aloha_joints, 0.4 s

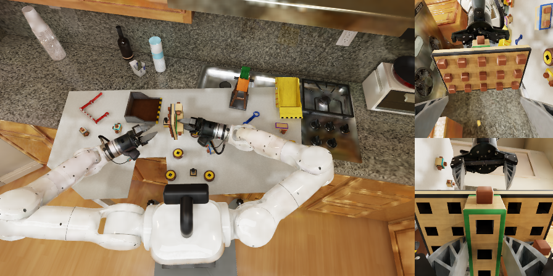R joints 21 -35 -44 -108 -17 -20 -38, 440 42 221, 24 97 3, -11 0 99, 31. L joints -86 -21 119 -115 29 -24 52, 408 158 218, 50 -87 1, 15 7 -99, 86. Camera -117 -39 1085, 48 -3 -88, -3 -100 2
[-1.493, -0.373, 2.076, -1.999, 0.507, -0.424, 0.915, 0.99, 0.365, -0.610, -0.768, -1.890, -0.301, -0.356, -0.664, 0.36]

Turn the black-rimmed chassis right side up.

[-1.476, -0.343, 2.051, -2.041, 0.468, -0.401, 0.877, 1.00, 0.367, -0.608, -0.766, -1.892, -0.303, -0.353, -0.665, 0.00]
